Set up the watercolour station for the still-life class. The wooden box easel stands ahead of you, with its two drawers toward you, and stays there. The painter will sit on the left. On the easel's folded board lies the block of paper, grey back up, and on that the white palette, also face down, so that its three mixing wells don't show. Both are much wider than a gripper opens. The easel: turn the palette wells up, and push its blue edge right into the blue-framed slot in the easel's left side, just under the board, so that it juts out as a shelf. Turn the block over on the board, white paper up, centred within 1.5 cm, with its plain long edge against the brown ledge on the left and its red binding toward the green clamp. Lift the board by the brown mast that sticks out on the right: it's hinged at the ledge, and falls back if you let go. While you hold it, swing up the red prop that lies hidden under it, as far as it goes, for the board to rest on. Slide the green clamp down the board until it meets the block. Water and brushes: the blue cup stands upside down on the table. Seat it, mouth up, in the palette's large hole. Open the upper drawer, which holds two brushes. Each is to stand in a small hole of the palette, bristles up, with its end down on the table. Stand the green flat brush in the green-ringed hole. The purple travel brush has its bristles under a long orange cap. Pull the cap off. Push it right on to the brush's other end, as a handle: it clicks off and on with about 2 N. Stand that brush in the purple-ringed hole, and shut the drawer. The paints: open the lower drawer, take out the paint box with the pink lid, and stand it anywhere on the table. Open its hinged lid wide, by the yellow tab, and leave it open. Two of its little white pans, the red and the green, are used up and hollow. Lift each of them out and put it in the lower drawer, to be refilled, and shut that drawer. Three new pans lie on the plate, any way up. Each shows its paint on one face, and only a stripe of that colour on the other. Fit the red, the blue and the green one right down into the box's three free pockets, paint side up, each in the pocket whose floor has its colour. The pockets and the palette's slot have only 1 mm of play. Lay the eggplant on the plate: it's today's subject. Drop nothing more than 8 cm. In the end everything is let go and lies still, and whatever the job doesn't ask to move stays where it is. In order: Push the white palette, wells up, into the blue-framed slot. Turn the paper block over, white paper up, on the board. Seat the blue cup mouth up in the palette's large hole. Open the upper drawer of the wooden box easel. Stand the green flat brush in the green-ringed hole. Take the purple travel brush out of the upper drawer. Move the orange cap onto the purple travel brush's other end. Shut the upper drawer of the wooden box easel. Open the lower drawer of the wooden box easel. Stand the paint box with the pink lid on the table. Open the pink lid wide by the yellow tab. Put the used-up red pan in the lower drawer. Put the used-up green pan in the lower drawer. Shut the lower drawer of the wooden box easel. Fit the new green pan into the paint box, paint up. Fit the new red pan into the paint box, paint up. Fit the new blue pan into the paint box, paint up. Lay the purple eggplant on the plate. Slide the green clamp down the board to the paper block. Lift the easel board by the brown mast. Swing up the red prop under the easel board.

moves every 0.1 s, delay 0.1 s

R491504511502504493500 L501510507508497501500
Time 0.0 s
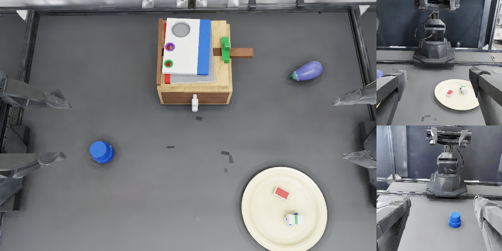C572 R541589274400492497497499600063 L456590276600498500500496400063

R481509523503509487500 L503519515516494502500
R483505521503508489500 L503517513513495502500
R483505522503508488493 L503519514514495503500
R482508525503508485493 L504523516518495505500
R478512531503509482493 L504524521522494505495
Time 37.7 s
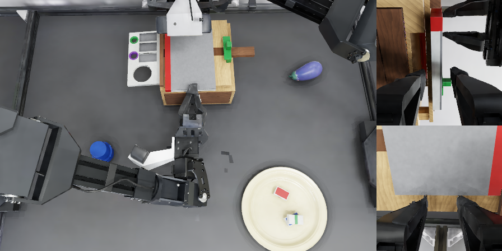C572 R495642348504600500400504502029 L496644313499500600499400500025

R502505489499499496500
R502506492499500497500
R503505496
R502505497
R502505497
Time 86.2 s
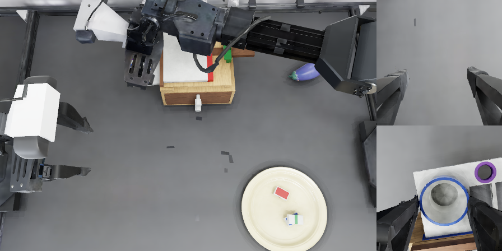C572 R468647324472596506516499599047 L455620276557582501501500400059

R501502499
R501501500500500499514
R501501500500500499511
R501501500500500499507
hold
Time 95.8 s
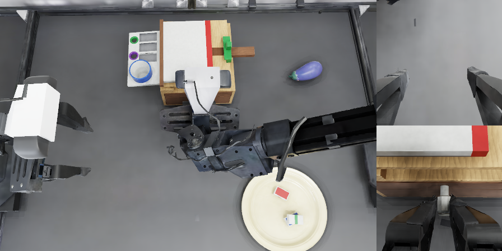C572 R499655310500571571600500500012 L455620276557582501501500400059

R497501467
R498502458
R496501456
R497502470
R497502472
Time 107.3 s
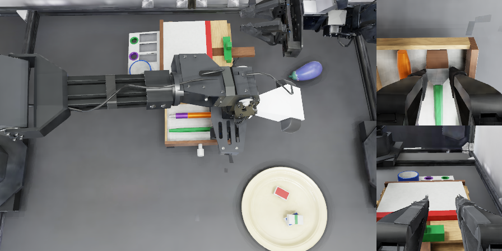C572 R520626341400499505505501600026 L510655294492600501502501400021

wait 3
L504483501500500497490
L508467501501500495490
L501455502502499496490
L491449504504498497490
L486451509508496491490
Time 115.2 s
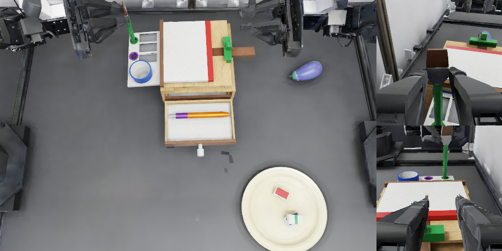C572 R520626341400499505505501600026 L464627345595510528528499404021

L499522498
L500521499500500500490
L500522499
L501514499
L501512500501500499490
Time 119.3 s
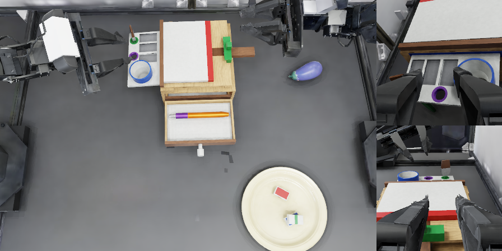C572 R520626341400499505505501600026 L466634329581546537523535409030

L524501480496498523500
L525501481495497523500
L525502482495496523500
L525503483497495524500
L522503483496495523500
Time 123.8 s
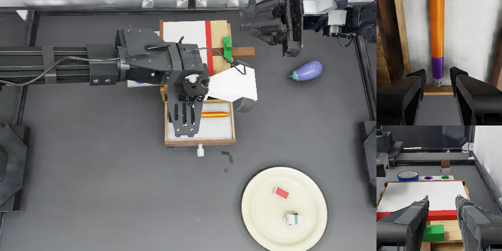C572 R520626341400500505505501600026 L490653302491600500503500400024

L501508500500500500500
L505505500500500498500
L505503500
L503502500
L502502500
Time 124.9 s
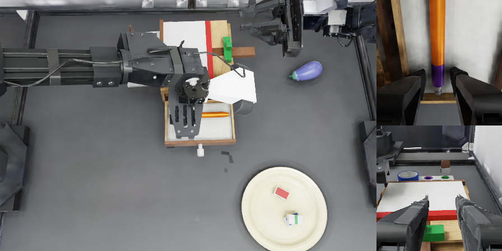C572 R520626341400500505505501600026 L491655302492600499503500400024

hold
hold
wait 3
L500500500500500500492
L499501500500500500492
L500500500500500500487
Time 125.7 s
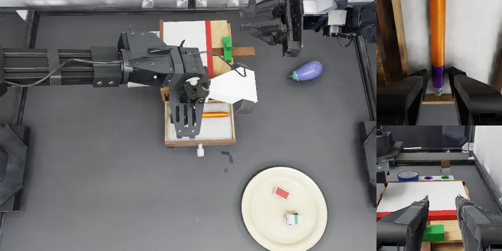C572 R520626341400500505505501600026 L491655302492600500503500400017

L500500500500500500489
L499500500500500500491
L499501500500500500492
L499500500500500500495
L499500500500500500495
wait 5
R498498485499504502500 L503488501501500499490
R495496471498509504500 L506477501501500497490
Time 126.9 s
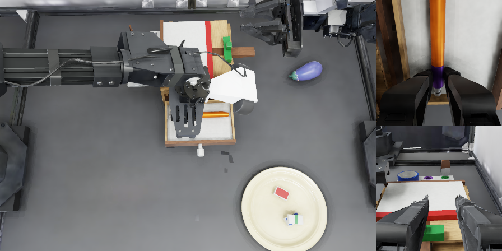C572 R520626341400499507507501600026 L491655302493600500503500400011

R493494463498509504500 L508470501501501496490
R489494459499509503500 L505465498500500494490
R490495461500510503500 L499464496498500494490
R491496467500508502500 L498470495498500494490
R491498466500507501500 L499481495496499490490
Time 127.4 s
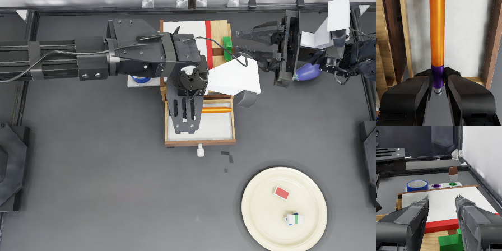C572 R516625325402495522521502598026 L491644301498600498504499400011

R491499465501508501500 L501489494495498485490
R492499467501506500500 L502492496496498486490
R488495467501505501500 L503493496497497485490
R485490469502507502500 L504494494497497484490
R484491469502506502500 L504494495497497485490
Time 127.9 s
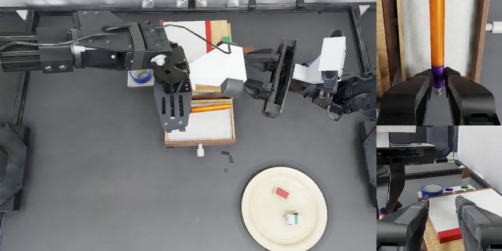C572 R512624314405493532532500595026 L491642299515599493506492400011

R484495465502506501500 L504493495497496485490
R485499465501507500500 L503494495497495484490
R486502466500505499500 L503494495498496485490
R487504464499506498500 L503495495499495484490
R487502463499508498500 L504495495499494483490
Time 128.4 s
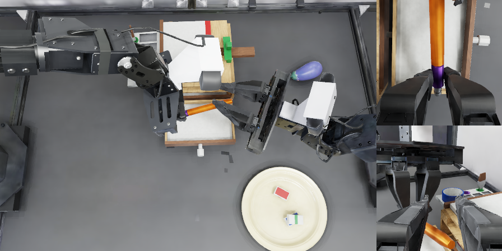C572 R506623300410493542542497590026 L492640297540591492511486402011

R488501464499506498500 L503496495500495486490
R490500462496507498500 L504495495501494485490
R492498462494510498500 L504495493502494484490
R493497466494508499500 L504496493502495486490
R496498478496503499500 L504496491503494485490
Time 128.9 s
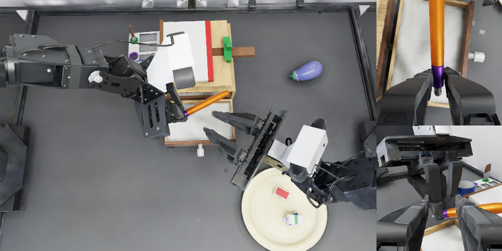C572 R502623286415498553553499585026 L493639297558581497517484403011

R497499492 L504495490504492483490
R497499497 L507495490506490481490
R497498496 L509497490506490481490
R497498496 L509496489506491480490
R497498497 L507495489507492480490
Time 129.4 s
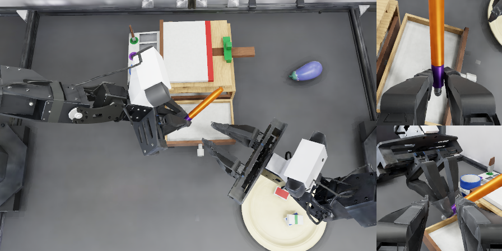C572 R502623283417501555555501583026 L495637294577563513528485405011

R498499497 L505495489508492481490
R499499497 L504498488508491482490
R499499498 L504500488510490484490
L503501489512489485490
L504502490513490488490
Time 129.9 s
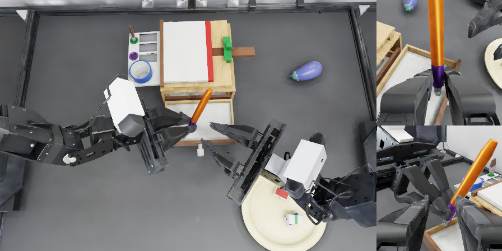C572 R501623283416500555555501584026 L497633291588535532538487408011

L505503491512491491490
L506502492511492492490
L504499492511491492490
L501496492512491491490
L500496492511492493490
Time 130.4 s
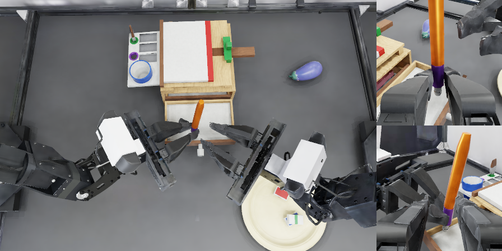C572 R501623283416500555555501584026 L497632288585513551552497414011

L501498494507496496490
L502500495503499498490
L503501495
L503502496
L503502496
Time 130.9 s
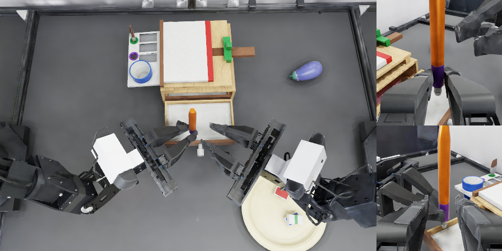C572 R501623283416500555555501584026 L497631288583507555555500417011

L503503496
L503501496
L502501497
L501500498
hold
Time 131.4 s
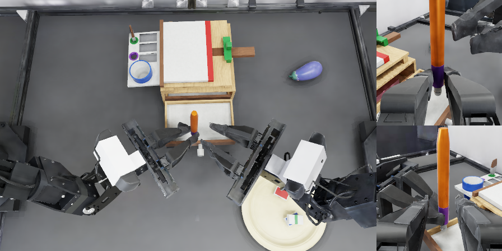C572 R501623283416500555555501584026 L497632287583507555555500416011

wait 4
R494500501
R489500503
R488501504
R490500506501501501500
R492501508
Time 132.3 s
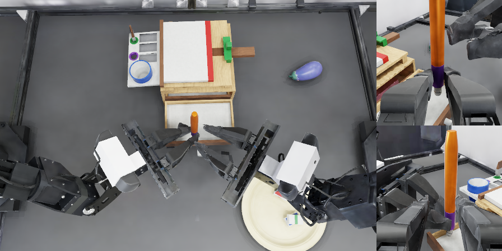C572 R498623282416500554554501584026 L498632287584507555555500416011

R492500509
R494499507
R495500509
R496500510
R496500510500501499500
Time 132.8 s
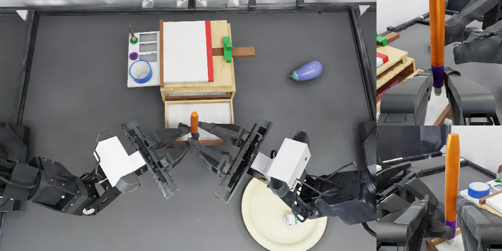C572 R496623284416499554554500584026 L498632287584507555555500416011

R498500508
R499499505
R499498504
R499498504
R499498504
R500498503
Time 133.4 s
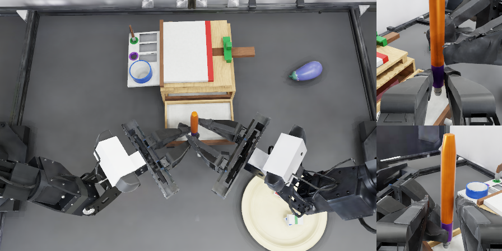C572 R495623286416500554554499584026 L498632287584507555555500416011

R500499502
hold
R500500500500500500494
R500500501500501500494
R500500501500501500488
R500500500500500500488
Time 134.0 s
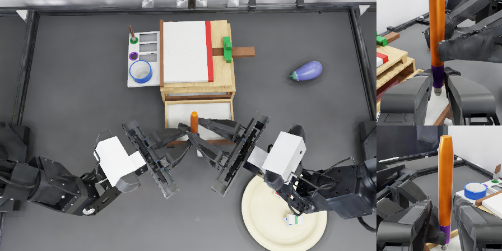C572 R495623286416500555555500584018 L498632287584507555555500416011

R500500500500500500490
R500500500500500500493
R500500499500500500494
R500500499500500500495
R500500499500500500495
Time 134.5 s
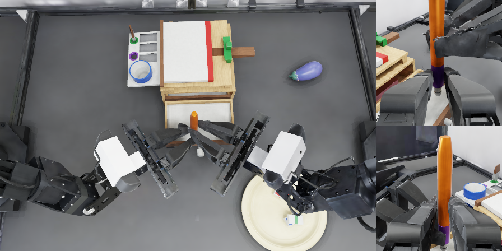C572 R495623286416500555555500584011 L498632287584507555555500416011

R500500500500500500504
hold
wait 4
R499487499500500502500
R498475499499500504500
R502468499499500502500
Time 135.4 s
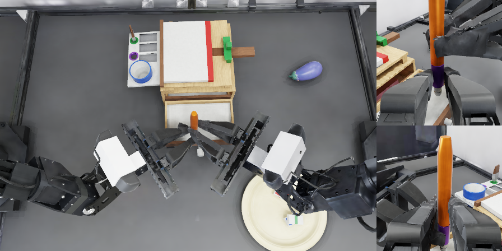C572 R495621286417499555555499583011 L497632287583507555555500416011

R506466500500499500500
R516474490
R525481480
R521492481
R512498488481499511500
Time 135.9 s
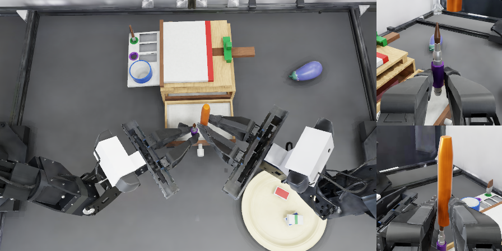C572 R500610282416499555555500584011 L498632287584507555555500416011

R505501498462499523500
R503501500451499530500
R503501501449499531500
R503501500449499531500
R503502500449499531500
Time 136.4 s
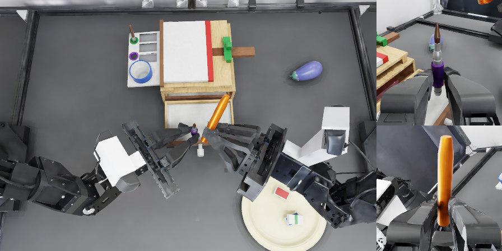C572 R501609281416500555536576555011 L498632287584507555555500416011

R503503501455499528500 L501485500499500499490
R502502501460499524500 L503470499499500498490
R502502501467499520500 L503463498499500497490
R502503500463499523500 L502460498499500497490
R502503500456499527500 L501459499
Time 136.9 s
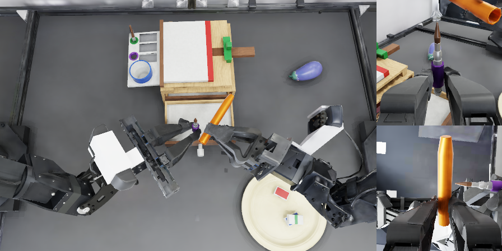C572 R501609281416500554495600492011 L498622287584505554555498416011

R502503500452499529500 L501456498
R502504500451499530500 L500456498
R502504500450499530500 L500457498
R502505500450499530500 L500458498
R502505500451499530500 L500458498
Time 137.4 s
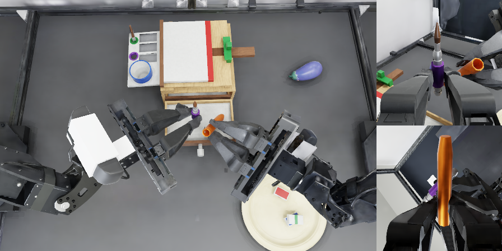C572 R502609282416500554455557431011 L498606287584505555555498416011

R501505500451499530500 L500458497
R492506504469499518500 L499467498500500501490
R483507507488500506500 L500476497500500503490
R484505507 L501487497
R487502511 L501492497
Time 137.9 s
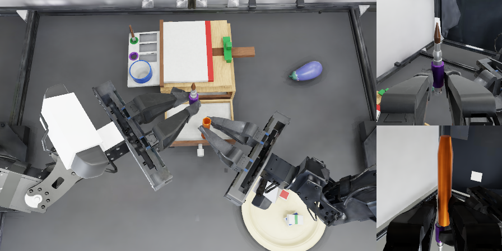C572 R499610283416500554446500416011 L497592286583507555555500417011

R489502512 L502496498
R492502511 L502497497
R495502506 L502497497
R497502502 L502497497
R498501500 L501498498
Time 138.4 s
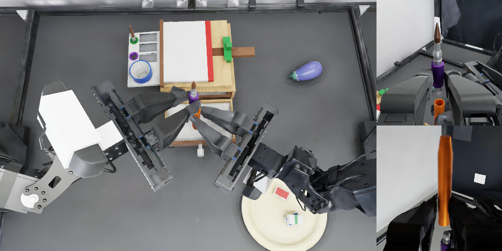C572 R496610287416500554446500416011 L497591286583507555555499417011

R499502500
R499502500
R499502500
L500505500501500501490
L500508500
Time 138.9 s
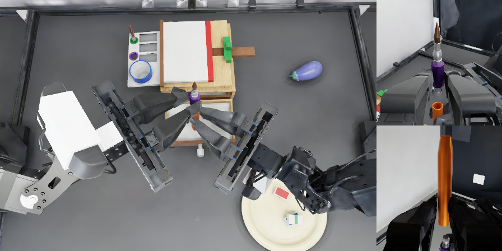C572 R496610287416500554446500416011 L497591286583507555555500416011

L501511500501500502490
L500514500
L499517501500500503490
L499516501
L499511501500500501490
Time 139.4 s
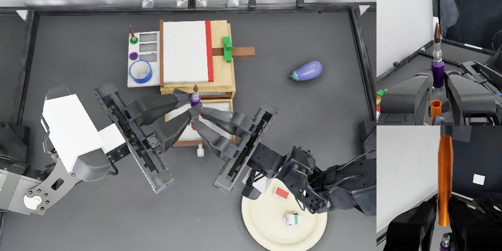C572 R496610287416500554446500416011 L498593286584507554554501416011

L499506502500500499490
L499505502
L499506502
L498508502
L498508502
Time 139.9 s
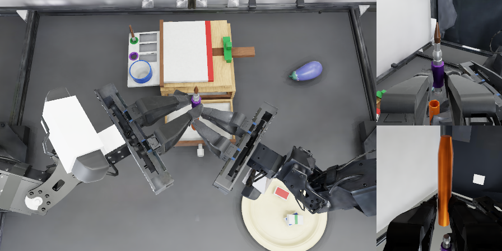C572 R496610287416500554446500416011 L498592285584506554554500416011

L499508501
L499507502
L500504501
L500502501
hold
